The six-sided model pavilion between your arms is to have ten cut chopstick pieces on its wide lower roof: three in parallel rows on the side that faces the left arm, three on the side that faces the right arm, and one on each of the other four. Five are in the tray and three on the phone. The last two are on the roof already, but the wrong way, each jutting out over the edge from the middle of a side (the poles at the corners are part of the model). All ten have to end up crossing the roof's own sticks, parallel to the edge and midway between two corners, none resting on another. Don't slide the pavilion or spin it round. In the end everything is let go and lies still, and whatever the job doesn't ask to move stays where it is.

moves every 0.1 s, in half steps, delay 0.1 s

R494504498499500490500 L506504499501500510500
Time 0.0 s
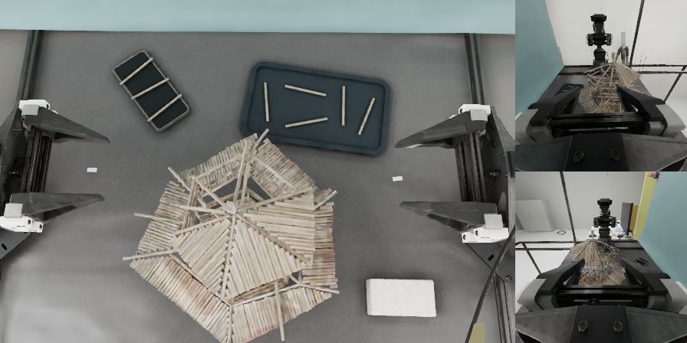C574 R544623288400500500500500600066 L459629290600503500500499400065

R488508500499500480500 L509506497500502519500
R482512498498498460500 L514504493501504539500
R481514497499498444500 L515498491501504553500
R493514496499498432500 L501496491500504565500
R507512497500500428500 L486494493502504570500
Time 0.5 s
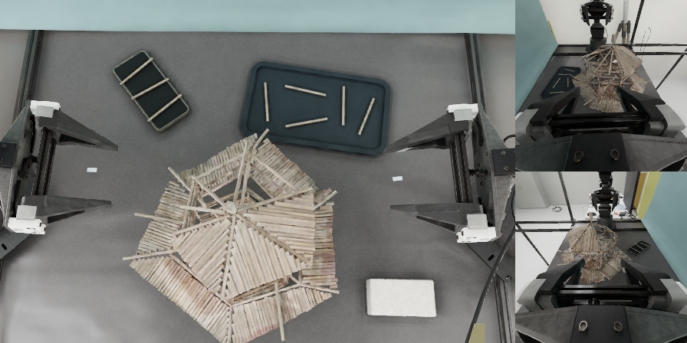C574 R542629288406534500500500600066 L461635289593537497498499400065

R527504496498500427500 L462484496503504572500
R541498496499500425500 L445476500503502572500
R557486494498500430500 L430466502504500567500
R564478494498500434500 L421460503503500564500
R561472495500500445500 L426458504502500552500
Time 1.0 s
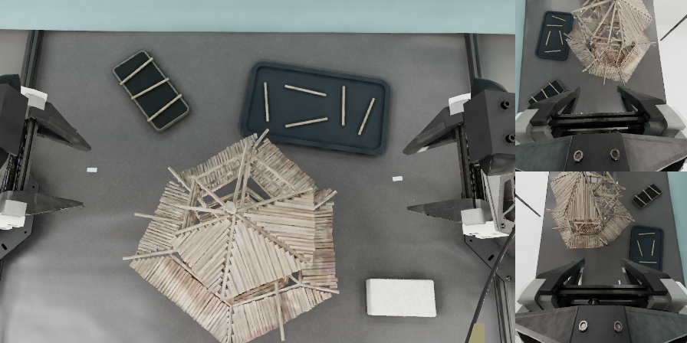C574 R552631288440580501501500600066 L448633289558582498497500400065

R555470496499500454500 L432458505501498542500
R539472495500500471500 L452466504501498527500
R527476496499500483500 L468472505501498517500
R512482496500500493500 L486478503
R504486498 L496482502
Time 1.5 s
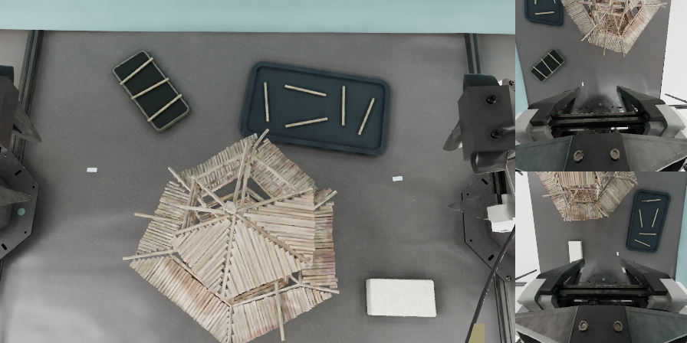C574 R561629288462592501502499600066 L438629290537593499498500400065

R498486496 L500484500
R496488495 L502486501
R496488495 L502486501
R496488495 L502486501
R498492496 L502488501
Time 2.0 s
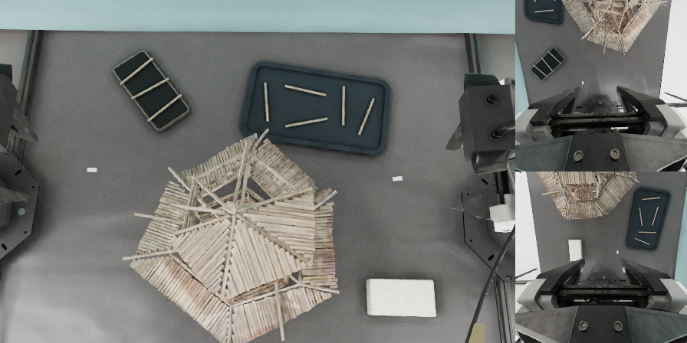C574 R561628288462592501502499600066 L438628290537593499498500400065

R499496497 L501494503
hold
hold
hold
hold
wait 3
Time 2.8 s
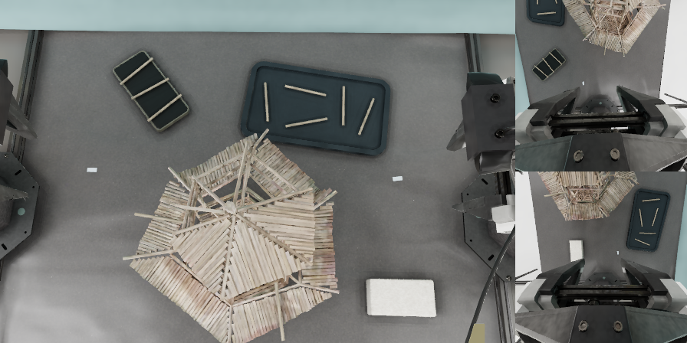C574 R561627287461592501502499600066 L438627290538593500499500400065

R496510507497504501500 L500512507497492501500
R491522513496510499500 L502524518494484501500
R482540527484536495500 L505542537481450507500
R479556536476560489500 L504554548469422511500
R473562545470574487460 L505560558462404514460
R473564545470578487460 L505564561461400515460
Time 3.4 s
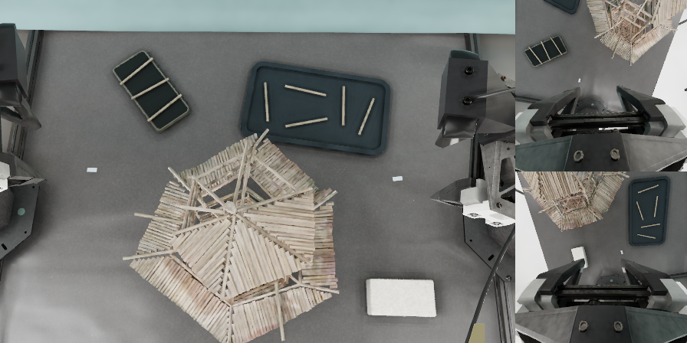C574 R557632291463593501526509596059 L439632297536593500532488406058

R471564548471580486466 L504564563464398515467
R474564547471578486486 L504564563464396515487
R474564547474578485495 L504564563467396514500
R474562547476580486500 L503562564470396514500
R473562549477580487500 L502562563471398515500
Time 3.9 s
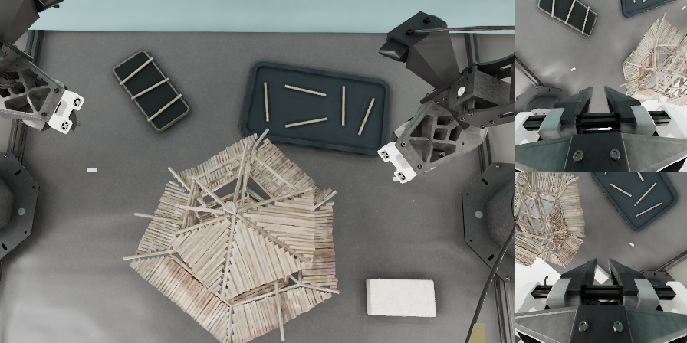C574 R549645302474596501582522552019 L441644313527596501593474474020

R471558551481580490500 L502562563472398513500
R471556551482580491500 L502564563474396514500
R469554551483578489500 L502564563477396513500
R469554551485578490500 L502562563480396513500
R470552552488580490500 L502560563482396512500
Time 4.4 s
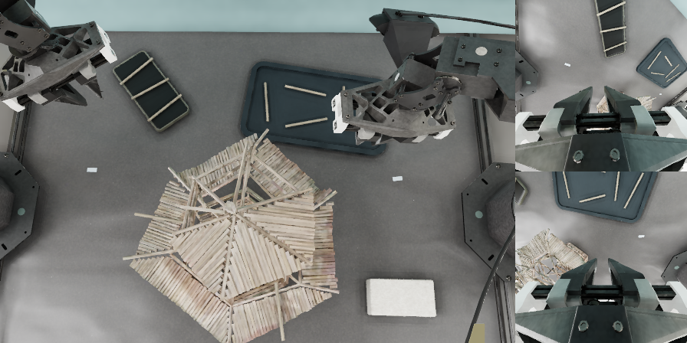C574 R541658312483599500598517489019 L443657328518598500581486557020

R471554551488580490500 L505558565483398511500
R471556551489580491500 L504556567485398512500
R471556551492578490500 L504556567488398511500
R471556551492578490500 L505556565490398512500
R473560552493578488500 L504560563492398512500
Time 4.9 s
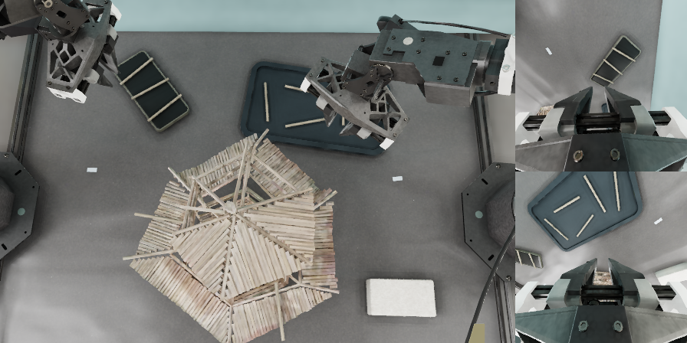C574 R534671322492600500572506431019 L445670342509600499512500599020

R473562552495578489500 L503562564494398513500
R476564547497574491500 L504564560498404511500
R479566543498570492500 L503566557498408511500
R483562537499548494500 L503566547500432507500
R489560531501528496500 L501566539499454504500
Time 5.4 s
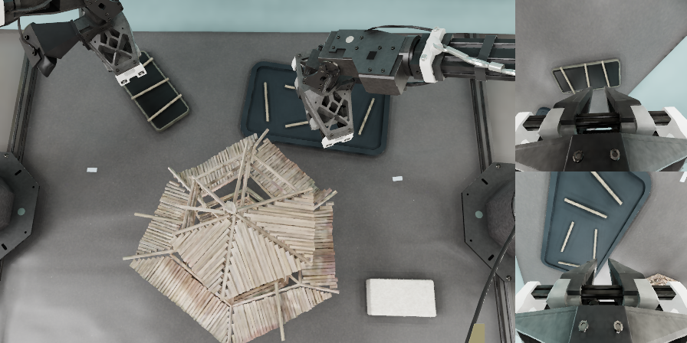C574 R527687331499600500525500403019 L446685356501600500442501581020

R496542521501512498500 L499550523501478503500
R500526512 L500534512500490500500
R504508508 L499516502
R506498506
R507494504 L495498497
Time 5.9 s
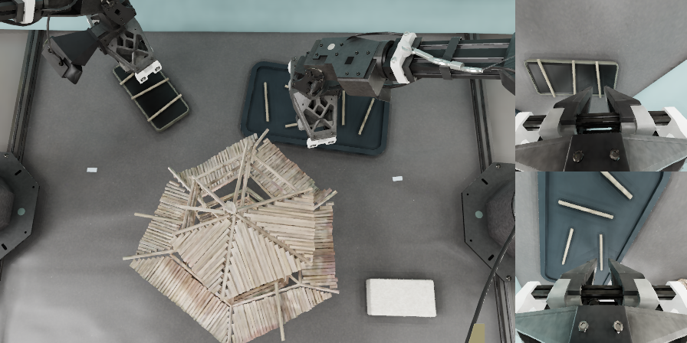C574 R526694333501600500521500402019 L447693360501600500435500576020

R507492504 L495496497
R507492504 L496496495
R507492504 L496496495
R507492504 L496496495
R505492503 L498496496
R503492502 L498498496
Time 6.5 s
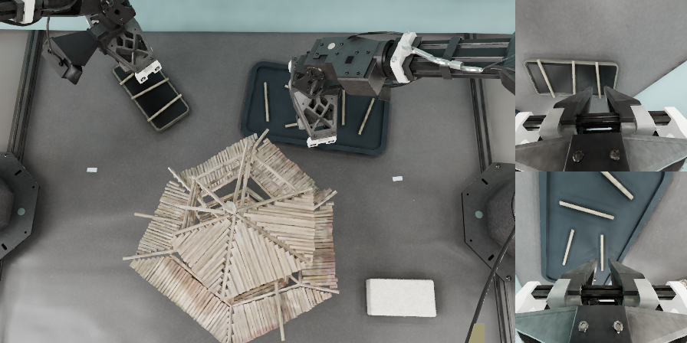C574 R526694334501600500520500402019 L447693360500600500434500575020

R503492499
R502496497
R502498497
hold
hold
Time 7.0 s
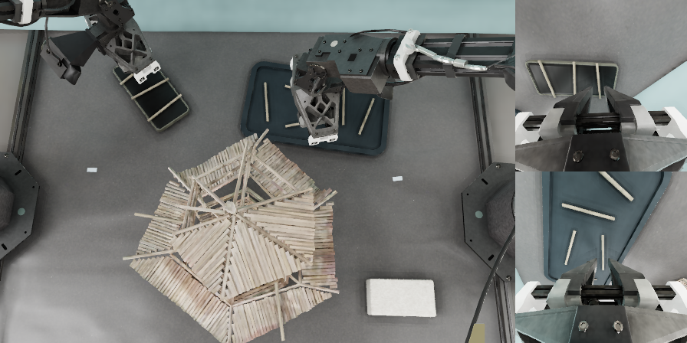C574 R527693334500600500520500402019 L446693359500600500434500575020

hold
R500514500 L498512499
R500526500 L497522501
R501530498 L497526501
R504532498 L496524499
R504526498 L496520499
R504520498 L496516499
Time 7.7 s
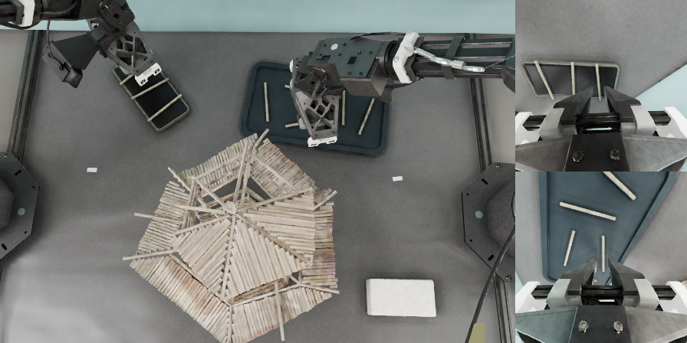C574 R526696334499600501520501402019 L447695359502600501434500575020

R504518498 L497514498
R504518498 L496512499
R504516498 L497512498
R504516498 L497512498
R503512499 L496508499
R503508499 L498506499
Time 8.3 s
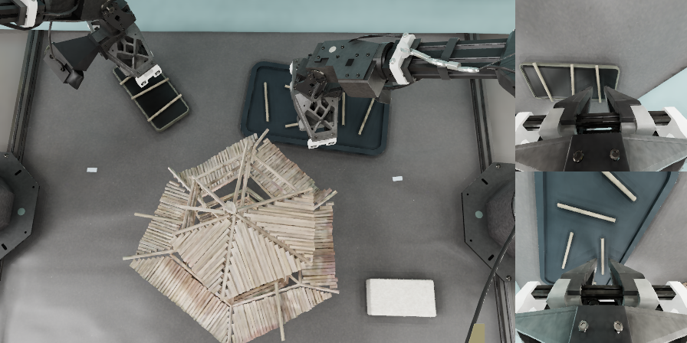C574 R527697334500600500520500402019 L446696359501600501434500575020

L497502501
hold
hold
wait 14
R499500502500500500481 L502500501502500501481
R500500500500500500481 L502500501502500501481
